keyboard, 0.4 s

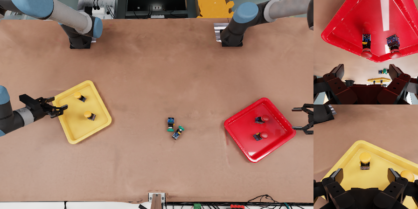R -511 788 287, 38 69 62, 87 -4 -49, 85. L 669 793 200, -72 66 19, -25 1 -97, 85. Camera 942, -1 94 33, 100 1 0

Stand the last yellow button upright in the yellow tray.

R> x1
